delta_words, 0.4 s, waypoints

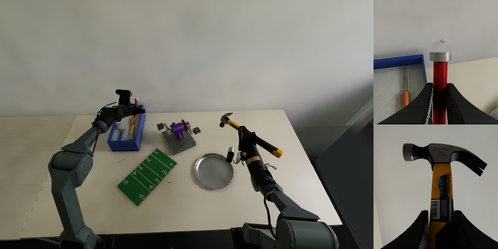R 229 613 478, -12 2 99, -1 -100 1, 26. L -268 672 682, 15 60 79, 99 -2 -17, 13. Camera 895, 0 77 64, 100 0 0

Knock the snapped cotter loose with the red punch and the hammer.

R tipaway 0 close 26 L left 48 down 26 away 11 tipnear 8 ccw 4 tipleft 1 close 4
